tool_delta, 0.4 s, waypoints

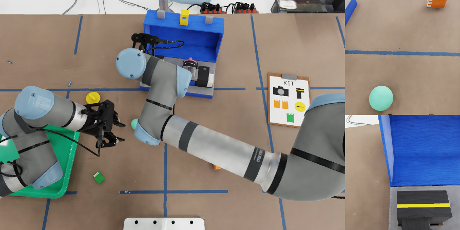R -85 744 469, 7 86 50, 99 0 -14, 33. L -175 738 210, 50 87 0, 0 0 -100, 49. Camera 821, 0 94 35, 100 0 0

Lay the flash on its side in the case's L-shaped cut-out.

R497500503500500500468 L500500500500500500499
